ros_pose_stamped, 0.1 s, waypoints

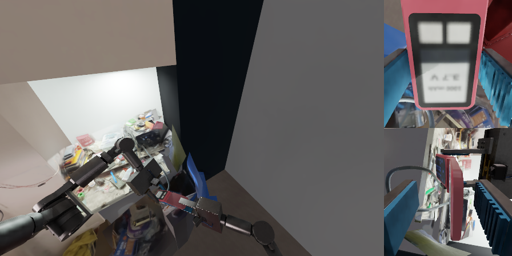R 323 37 156, 40 89 -22, 8 20 98, 45. L 384 157 129, -25 -47 -85, -90 43 3, 51. Base. Camera 56 1 757, 81 0 -58, 0 -100 0
right_pose: {position: {x: 0.3228, y: 0.0370, z: 0.1562}, orientation: {x: 0.161, y: 0.763, z: 0.612, w: 0.131}}
right_gripper: {position: 0.0446}
left_pose: {position: {x: 0.3840, y: 0.1567, z: 0.1286}, orientation: {x: 0.517, y: -0.810, z: 0.138, w: 0.240}}
left_gripper: {position: 0.0507}
base: {forward: 0.0000, left: 0.0000, turn_left: 0.000}

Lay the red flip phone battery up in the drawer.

right_pose: {position: {x: 0.3233, y: 0.0334, z: 0.1227}, orientation: {x: 0.162, y: 0.764, z: 0.609, w: 0.138}}
right_gripper: {position: 0.0451}
left_pose: {position: {x: 0.3834, y: 0.1562, z: 0.1292}, orientation: {x: 0.516, y: -0.810, z: 0.139, w: 0.242}}
left_gripper: {position: 0.0104}
base: {forward: -0.0001, left: 0.0000, turn_left: 0.000}
